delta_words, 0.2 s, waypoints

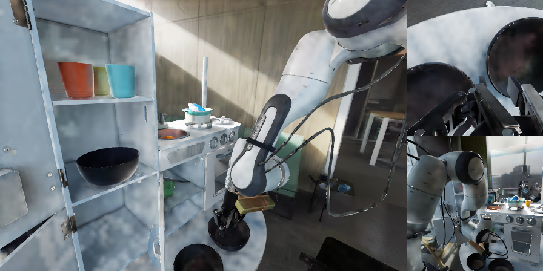R 99 490 512, -16 98 -9, -88 -18 -44, 32. Camera 643, 1 27 96, 100 -4 0

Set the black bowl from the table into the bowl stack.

R left 7 down 43 near 1 tipaway 0 open 1
